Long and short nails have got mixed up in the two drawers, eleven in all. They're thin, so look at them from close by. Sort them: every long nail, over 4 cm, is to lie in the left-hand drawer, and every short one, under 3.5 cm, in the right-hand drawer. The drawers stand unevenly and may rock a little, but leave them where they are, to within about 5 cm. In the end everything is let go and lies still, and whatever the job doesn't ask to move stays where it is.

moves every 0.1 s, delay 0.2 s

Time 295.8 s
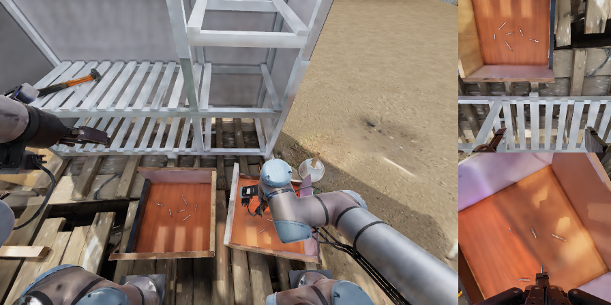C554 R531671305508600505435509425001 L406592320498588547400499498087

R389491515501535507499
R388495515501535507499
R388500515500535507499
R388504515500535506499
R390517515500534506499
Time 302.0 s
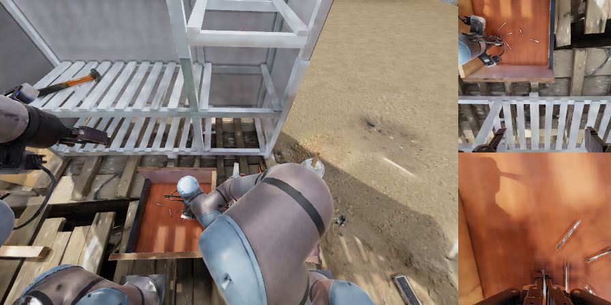C554 R458720316494600507402493520005 L406592320498588547400499498087

R500498500
hold
hold
hold
hold
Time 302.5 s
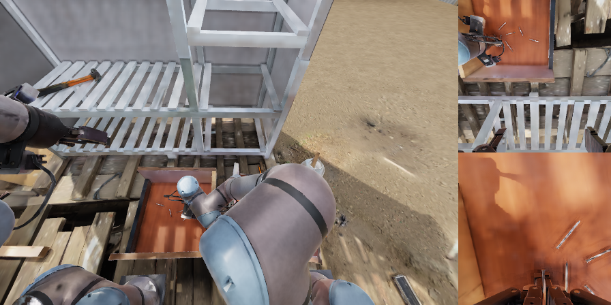C554 R457720316494600507402493520005 L406592320498588547400499498087

R499501500
R499502500
R499502500
R499502500
R499502500
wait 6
R500500501
R499501501
hold
hold
hold
hold
hold
R500501500
R500502500
hold
hold
hold
hold
R500501500500499500490
R501501500
R501500499
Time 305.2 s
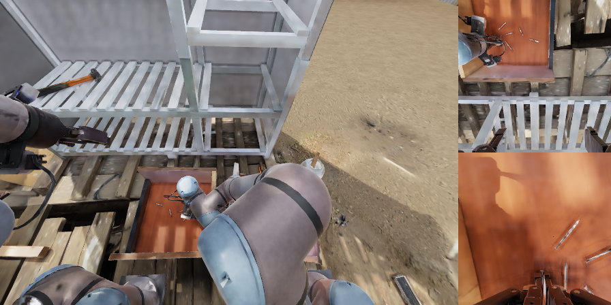C554 R457721317494600507402493520005 L406592320498588547400499498087

R501500499
R501498499
R501495499
R500489498
R499482498
R496478499
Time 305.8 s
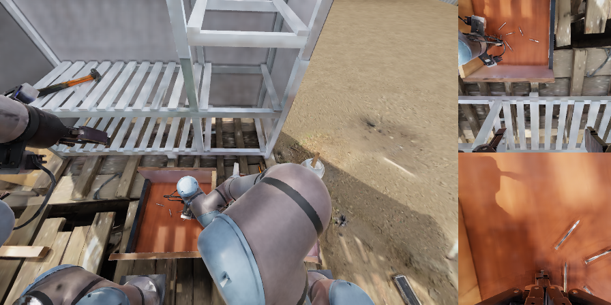C554 R457721316494600506402493519001 L406592320498588547400499498087

R494476499
R495480500
R496485501
R498491500
R499494500
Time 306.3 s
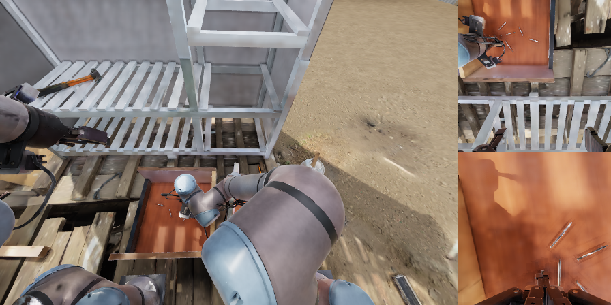C554 R456715316494600506402493519001 L406592320498588547400499498087

R499496500
R499497500
hold
hold
hold
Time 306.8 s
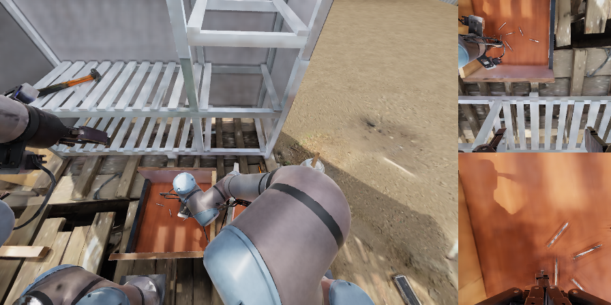C554 R456713316494600506402493519001 L406592320498588547400499498087

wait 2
R500495500
R500489500
R500473500500502500499
R500459501500504500499
R501438500499507500499
R503422500499509501499
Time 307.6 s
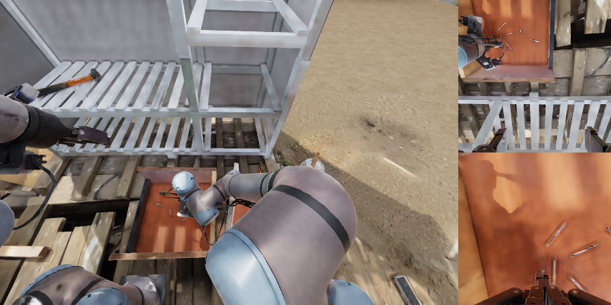C554 R456708316494600507402493520001 L406592320498588547400499498087

R514410497499512501499
R525402495499514501499
R546408491498517501499
R563415488498518501499
R583437483498520501499
